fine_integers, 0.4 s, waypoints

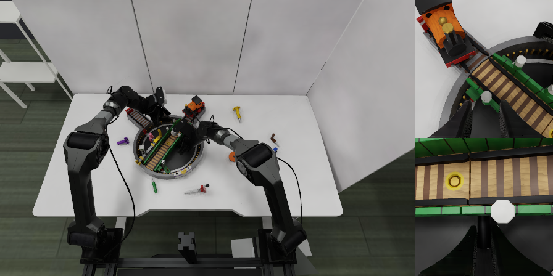R 387 55 28, 13 51 -85, 85 -50 -18, 12. L 482 115 110, 16 -62 -77, -97 -25 0, 23. Camera -106 -36 939, 51 -2 -86, 1 -100 3
38676,5483,2807,-23586,-12744,-5185,1157,48202,11476,11005,20714,-15974,7534,2341

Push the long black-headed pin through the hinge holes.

38837,5737,2807,-23590,-12788,-5187,716,48212,11460,11008,20713,-15975,7539,2390
